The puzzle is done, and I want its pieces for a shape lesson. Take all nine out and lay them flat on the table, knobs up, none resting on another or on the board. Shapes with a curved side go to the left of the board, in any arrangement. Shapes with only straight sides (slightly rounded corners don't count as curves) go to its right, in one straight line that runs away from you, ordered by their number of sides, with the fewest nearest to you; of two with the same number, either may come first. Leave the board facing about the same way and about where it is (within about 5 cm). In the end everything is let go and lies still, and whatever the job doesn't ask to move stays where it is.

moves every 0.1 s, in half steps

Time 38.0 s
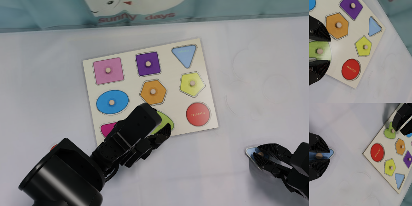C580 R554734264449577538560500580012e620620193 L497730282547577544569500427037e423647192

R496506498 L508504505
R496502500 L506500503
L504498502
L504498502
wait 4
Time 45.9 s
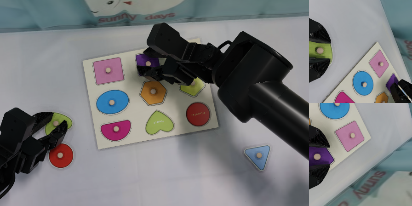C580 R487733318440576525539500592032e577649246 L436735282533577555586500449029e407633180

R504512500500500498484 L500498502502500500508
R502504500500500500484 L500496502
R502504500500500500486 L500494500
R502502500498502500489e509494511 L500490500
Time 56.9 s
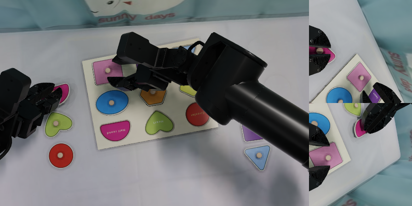C580 R469728311433572516524500597037e571648250 L435731300533577555586499449012e407638192

R475506509 L493512507
R477504508e485490526 L495510508
R481502506e491488527 L497508508502498500490
R489504507 L499508506
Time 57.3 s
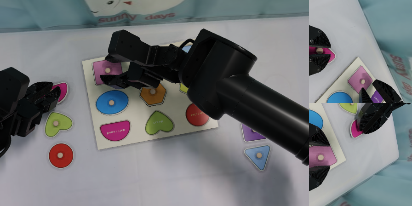C580 R465728312432572516523500597037e568647253 L434732301533577555586499449012e408638193

R489508505 L500508504
R488508503 L500508502
R488508503 L502510502
R492504503e494492517 L502508502
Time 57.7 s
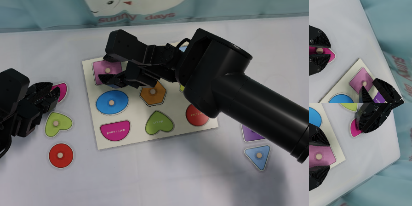C580 R464730313432572516523500597037e566647254 L433734301533577555586500450012e409639194

R494500501e500492516 L504502502
L504500502
L504500502
L504500502
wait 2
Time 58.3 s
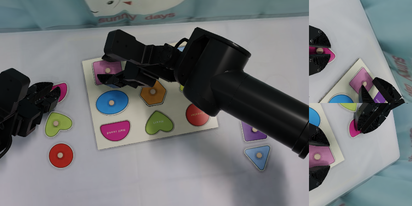C580 R463730313432572516523500597037e566646256 L433735301533577555586500450012e409639194

hold
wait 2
R500512502500498500492 L500500500500500500527
R500524502500498500492 L500500500500500500527
R500520500500500498484 L500500500500500500522
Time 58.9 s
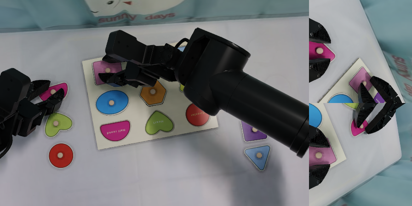C580 R463733314432572516522500597030e565646257 L433735301533576556586500450032e409639194

R498508498500500500484 L500500500500500500508
R498502500500500500484 L500498500
R500502498500500500486e504492515 L500496500
R498500498500500500489e506492517 L500492500
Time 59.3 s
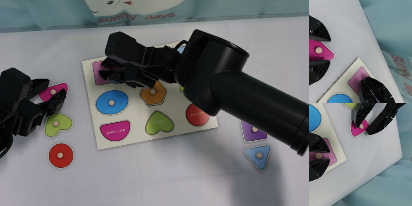C580 R463734313432572516523500597012e565645258 L434734301533576556586500449037e409639194

R502500502500498498491 L496488500
R500492500500500500492 L496484500
R500484500500500500495 L496482498
R512466501500500500495 L498472498
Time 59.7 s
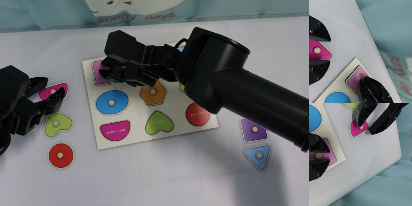C580 R463731314432572516522500597012e567644259 L434731301533576556586500449037e408638193

R524452505 L496464498
R516468504 L496476500
R502490500 L496492498
R498500496e503496506 L498500496
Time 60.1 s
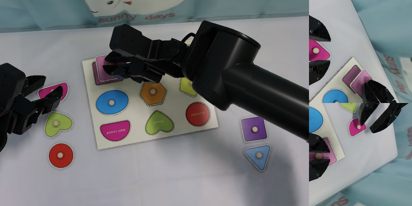C580 R466726315432572516523499597012e572644259 L434727301533576556586500449037e406637192

hold
hold
hold
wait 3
R531500493 L510500497
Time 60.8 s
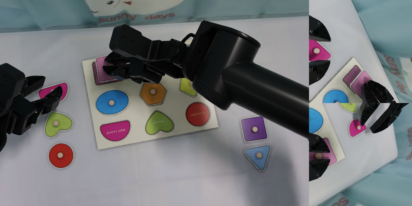C580 R466726314432572516523500597012e572643260 L433727301533576556586500450037e406636192

R560500489500502500490 L521500496500502500500
R574506486 L529502495
R568502483500504500490 L529502493
R568500483 L531502493500504500500
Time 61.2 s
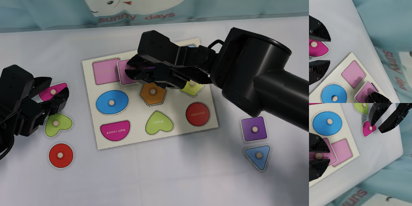C580 R481726312433572518524499597012e586643256 L438727300533576555586500449037e407637191

R568500481498504500490 L529502493
R570500484 L529502495
R570500484500504500490 L531500495500502500500
R570502486 L533500494
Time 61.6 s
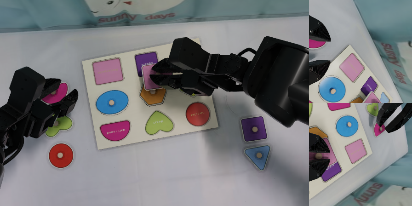C580 R493726309433572519527499596012e596640252 L442727300534577555585500448037e408638191

R568502483498504500490 L533500494500504500500
R570502484 L533502494
R570502484500504500490 L531502493498504500500
R572502484 L533500494
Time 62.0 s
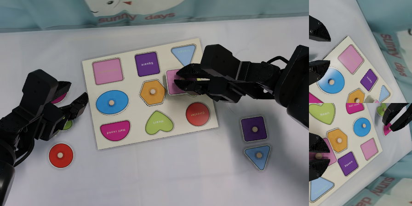C580 R509726306434572521529499596012e608635246 L449727298535577553584500446037e410639191

R572502484500504500490 L532498498
R570502486e540478468 L534498498502504498500
R570502484498504500490 L535500496
R572502484 L537500494
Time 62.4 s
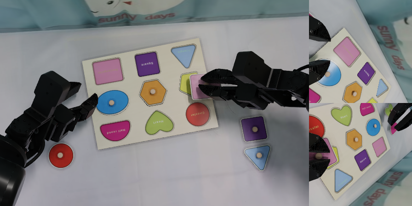C580 R523726303434571522531500595012e616630241 L455727297536577554583500445037e411640191

R572502484500504498490 L537502492500504500500
R572506484 L539504492
R568510481498502500490 L537504494500504500500
R564512485 L537502496
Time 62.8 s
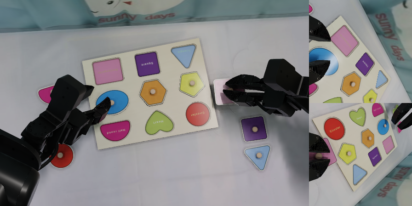C580 R537727300434572523533500594012e623624238 L462728295537577552582500443037e414642191

R543510491500504498490 L522502498
R531514493 L522502498
R527516491 L520504500500502500500
R529518493 L522504498
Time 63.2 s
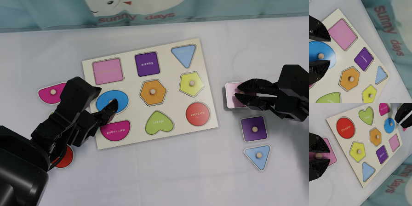C580 R544729299435572525535499594012e624623236 L466728295537577552581500442037e415643191

R523516494 L514504500
R516512498 L510504499
R508512497 L508506501
R504512496 L508506501500502500500
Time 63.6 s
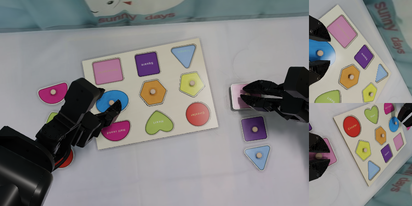C580 R547731299435572525535499594012e624623236 L467729294537577552581499442037e416643191

R504512496 L508506501
R505514494 L510504503
R502514496 L510506501
R502512496 L508504501
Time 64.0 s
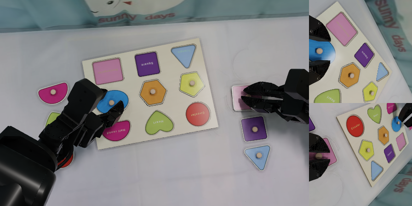C580 R548734298435572525535499594012e623624235 L469731294538577551581499441037e417644192

R500506498 L504502502
L504500502
L504498502
L504498502
L504498502
hold
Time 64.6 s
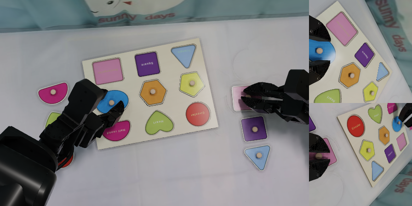C580 R548734298435572525535499594012e623625235 L469731294538577551581499441037e417644192

hold
hold
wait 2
R500500500500502500527 L500512500500500500492
R500500500500502500527 L500524500500500500492
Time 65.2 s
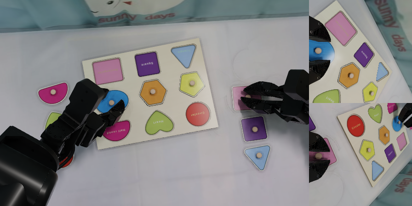C580 R548734298435572525535499594022e623625235 L469732295538577552581500441033e417644192

R500500498498500502522 L500520498500500500484
R500500500498500502509 L500510500500500500484
R502496504 L500504500500500500484
R500492502 L500502500500500500486
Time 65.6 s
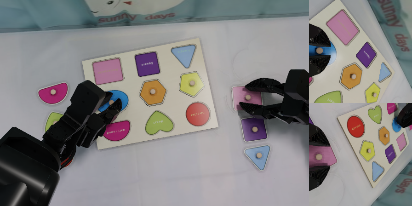C580 R547734298435572524535500594037e623625235 L469734294538577552581500441014e418645192

R500490502 L500502500500502500489
R502490502 L500502500500500500491
R502484502 L498492498500500500495
R504480500 L498484498500500500495
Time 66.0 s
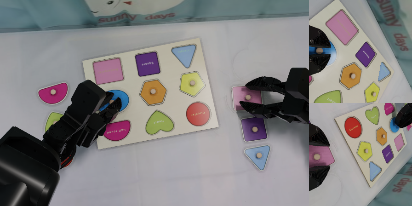C580 R547732298435572524535500594037e624623235 L470733295538577552581500441012e418644192

R502470500 L486468496500500500495
R502462500 L475456493
R502474502 L478470496
R502492500 L492492497
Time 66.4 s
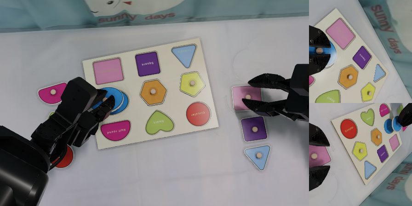C580 R547727298435572524535500594037e627619236 L466726294538576552581501441012e414642191

L498502496
L498502496
L498502496
L498502498
L498502498
L498502498
L498502498
L498502498
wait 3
R479500506500504498500 L474502515500498500490
R458500511500508496500 L448502532500496500490
R442494514500508500500 L435496545502494502490
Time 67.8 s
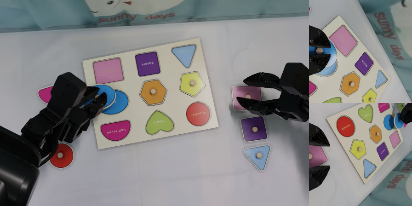C580 R543727299438573527539499592037e625621236 L460727297537577552582499442012e413642193

R442496514498508500500 L439496545502494500490
R442498514498508500500 L441496546
R440494513500508500500 L437498545500496502490
R442496514500508498500 L437496545502494502490
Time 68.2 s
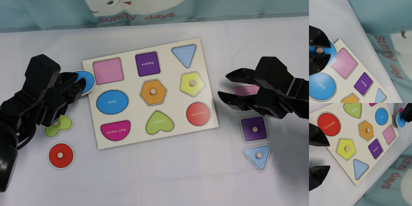C580 R533727302441575530545499589037e621627237 L448727306536577553583499445012e411641198

R440498513498508500500 L439498545502494500490
R440498513498508500500 L439500543
R463498508 L463498528
R465498506500502500500 L471504523502496500490
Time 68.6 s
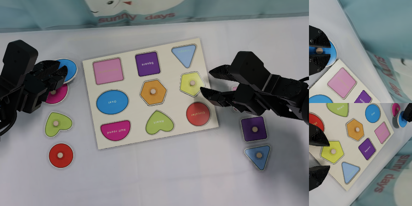C580 R524727304443575532549500587037e616631238 L438727312534577554585500447012e409640202

R469506509500506498500 L471512523
R463502508 L469512525500496500490
R473504505498504500500 L477508522
R479506508 L488510515
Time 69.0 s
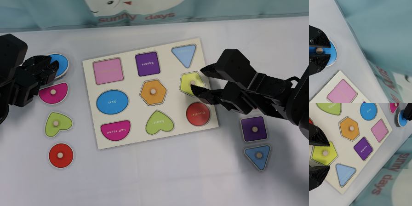C580 R519728306445576534553500585037e611635239 L432730316533577555586499449012e410641206

R479506506 L491514511
R485506504500502500500 L495514508
R488506503 L497510508
R488506503 L497508508500498500490
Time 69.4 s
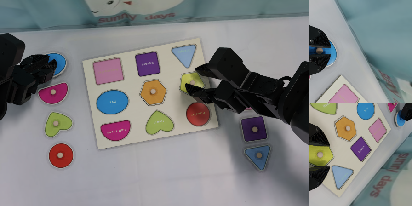C580 R516729307446576534554500584037e609637240 L431733317533577555586499449012e411641208

R490504503500502500500 L497508506
R492506501e489510495 L500508504
R492508501 L502510504
R496508500 L504506502
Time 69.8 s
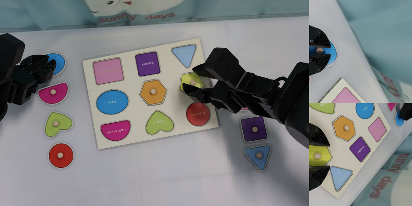C580 R515731307446577535554500584037e607639239 L430735318532577555587499450012e412642209

L504500502
hold
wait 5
R500510500500500500492 L502500500502500500527
R500522498500500500492 L502500500502500500527
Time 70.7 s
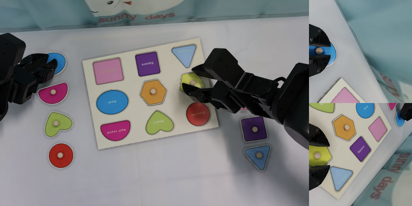C580 R514732307446576535554500584034e606639239 L430734318533577555586500450022e412642209

R500520498500500500484 L500502498500500500522
R500510498500500500484 L500502500500500500508
R500502500500500500484 L500498500
R500502500500500500486 L500494500
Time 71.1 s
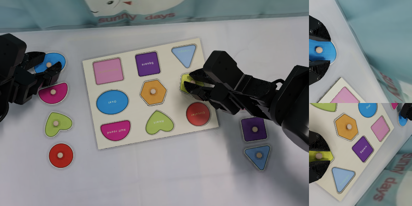C580 R515734307446576535554500584015e605640239 L431734318533576556586500449037e412642209

R500500500500500500489 L498492500
R500500500500500498491 L496492498
R500492500500500498492 L496486498
R500482500500500500495 L496480500
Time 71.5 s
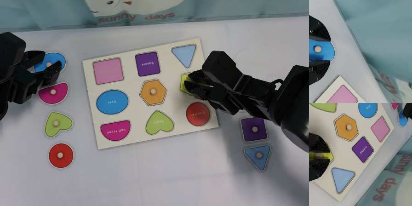C580 R514733307446577535554500584012e606639239 L431732318533577555586500449037e411641208

R512464503500500500495 L496470500
R527454507 L496464500
R521470506 L496476500
R508490503 L496492500
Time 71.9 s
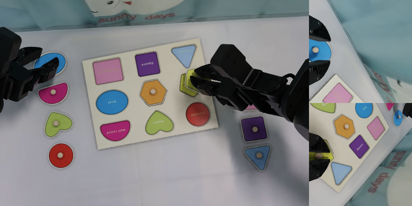C580 R517727308446577535554499584012e610636239 L431727318533576556586500449037e409640207

L496502498
L496502498
L496500498
hold
L496500500
L496500500
L496500500
L496500500
L496500500
L496500500
L496500500
hold
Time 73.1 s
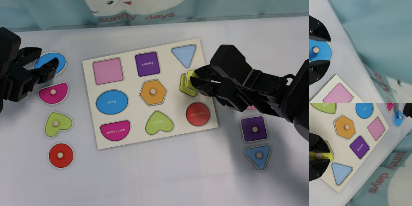C580 R517727307446577535554500584012e610636239 L430727318533576556586500449037e409640207

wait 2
R529500511 L491492487
R558500521 L485482474
R573502528500504500490 L481476470
R570506526 L483474470
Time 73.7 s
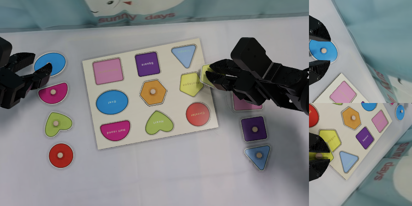C580 R526726311446576535555500584012e614633239 L428724314533576556586500450037e406638202

R568508526 L483474468
R562508523500502498490 L485478470
R540506517 L490486481
R529512511 L492488483
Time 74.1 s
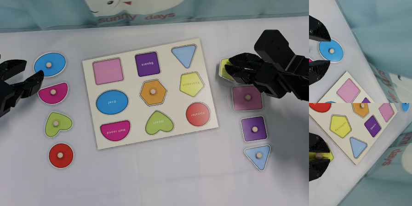C580 R538728315447577536556500583012e618629239 L424719308533577556586500450037e402634196

R527516511 L492486483
R529516511502502500490 L492488485
R521512510 L493490487
R514510504 L497494492
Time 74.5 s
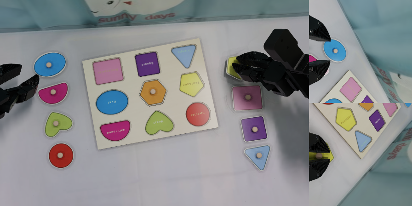C580 R543731317447576537556500583012e618629239 L423717305533577556586500450037e400632193

R508510503 L497494494
R504512502 L499492494
R504512502 L497492494
R502512502 L497494494
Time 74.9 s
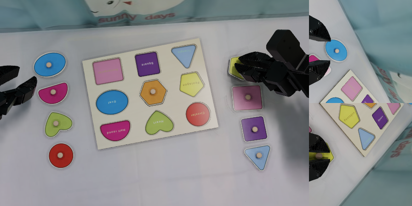C580 R545733317447576537557500582012e617630239 L422716304533577556586500450037e400631192

R502512502 L497494494
R500510500 L499494494
R498506500 L500496496
R496502500
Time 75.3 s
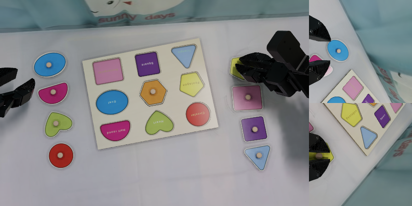C580 R545735317447576537557500582012e616631239 L421715303532577555586500450037e399630191

R496500502
hold
hold
hold
R496500500
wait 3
R500498500500500500527
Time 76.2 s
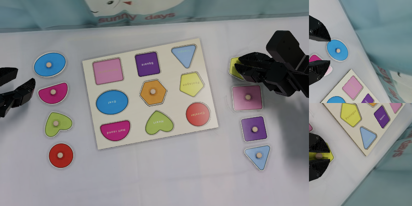C580 R545735318447576537556500583013e616631239 L421715303533577556586500450037e399630191

R500498500500502500527
R500490500500502500522
R502484498498500498509
R504464500
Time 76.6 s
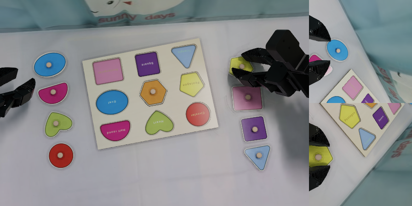C580 R544732317447577536557500582037e617630239 L421715303533577556586500450037e399630191

R502448502
R502466502
R502490500
R504502496
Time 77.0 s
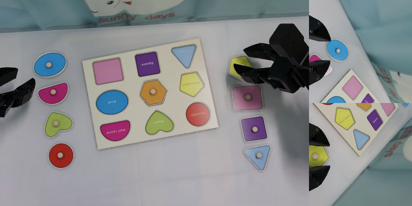C580 R544727318447577537556500583037e620627239 L421715303533577556586500450037e399630191

hold
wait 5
R471500493500498500500
R441500483500494500500
R422498479500492502500
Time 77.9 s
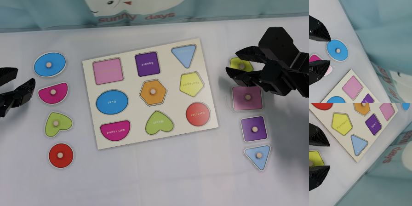C580 R538727315447577535555500584037e618629240 L421715303533576556586500450037e399630191

R426498480500492502500
R426498480502492502500
R428498480502492502500
R426498480500492500500
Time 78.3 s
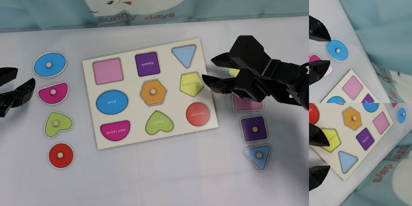C580 R524727311445577533550499586037e613634241 L421715303533576556586500450037e399630191

R426498482500492500500
R424496481500490502500
R428498480500492502500
R426498480500492500500
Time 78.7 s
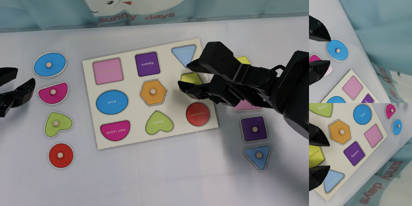C580 R511727308443577530546500589037e607638243 L421715303533576556586500450037e399630191

R428498480500492500500
R453496489e472518499
R465502492500496500500e476516497
R463506490500496500500
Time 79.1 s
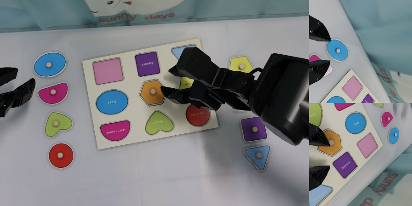C580 R500727305442577527542500591037e600642244 L421715303533576556586500450037e399630191

R459504487
R469504490500496500500
R475508493
R480508496
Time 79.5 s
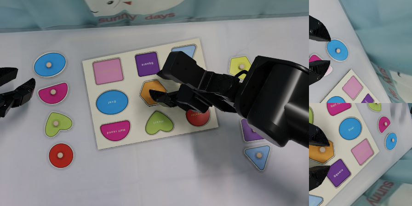C580 R494728303441577526541500591037e595644245 L421715303533576556586500450037e399630191

R485510494
R486508496
R486506498500498500500
R486506498
